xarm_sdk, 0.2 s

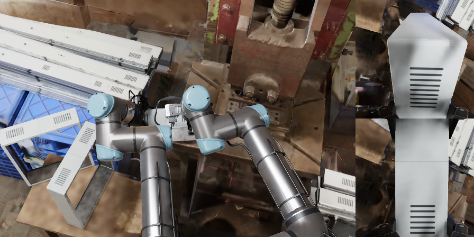R 429 197 485, 37 11 -92, 89 26 38, 72. L 391 324 488, 45 -35 -82, 89 26 37, 72. Camera -392 69 1784, 53 11 -84, 21 -98 0
right.set_servo_cartesian([429.1, 196.8, 485.3, 157.6, 0.0, 106.4])
right.set_gripper_position(702)
left.set_servo_cartesian([390.8, 324.2, 488.4, 155.8, 25.6, 95.3])
left.set_gripper_position(702)

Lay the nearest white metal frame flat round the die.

right.set_servo_cartesian([440.2, 193.5, 471.4, 145.7, 0.1, 106.0])
right.set_gripper_position(530)
left.set_servo_cartesian([403.2, 322.8, 472.5, 143.1, 22.5, 89.7])
left.set_gripper_position(532)
